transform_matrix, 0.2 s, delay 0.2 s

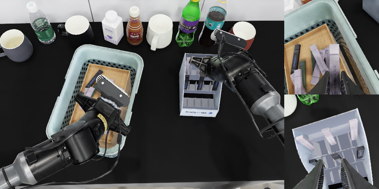R 365 -217 181, 50 -3 -86, -34 -93 -16, 19. L 259 57 212, 63 -22 -74, -57 -78 -25, 12. Camera -5 4 856, 40 -3 -91, -6 -100 1
right matrix: 0.795 -0.341 0.501 0.365 -0.377 -0.926 -0.032 -0.217 0.475 -0.164 -0.865 0.181; gripper: 0.019
left matrix: 0.523 -0.572 0.632 0.259 -0.584 -0.780 -0.223 0.057 0.621 -0.253 -0.742 0.212; gripper: 0.012

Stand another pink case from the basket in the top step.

right matrix: 0.756 -0.496 0.427 0.355 -0.645 -0.677 0.355 -0.135 0.113 -0.544 -0.832 0.278; gripper: 0.045
left matrix: -0.017 -0.594 0.804 0.324 -0.751 -0.523 -0.402 -0.021 0.660 -0.611 -0.437 0.257; gripper: 0.007
